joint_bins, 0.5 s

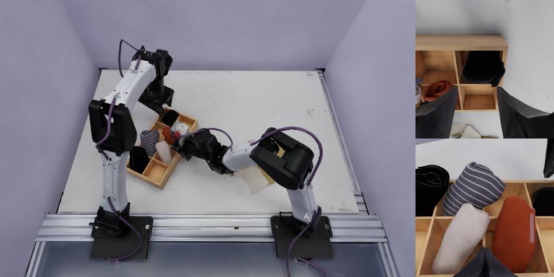R joints 55 119 56 44 -9 -5, 283 143 62, 41 86 -31, 90 -43 1, 3. L joints -15 129 122 -80 -12 -81, 426 186 109, 7 19 -98, 91 -41 -1, 52. Camera -99 12 860, 46 0 -89, 0 -100 0

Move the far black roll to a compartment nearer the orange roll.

128 127 128 127 128 128 0 127 128 113 143 128 127 151
